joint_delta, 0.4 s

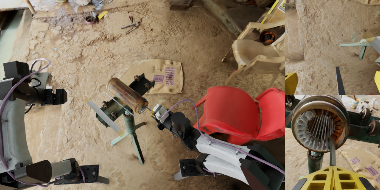R joints 42 61 16 28 1 -12, 250 -87 842, 71 63 -31, 69 -69 21, 0. L joints 13 78 97 -84 5 11, 272 357 992, 42 0 -91, 1 -100 0, 94. Camera -92 -19 1583, 52 -2 -86, -6 -100 -1

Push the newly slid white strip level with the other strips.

R498520511515496500500
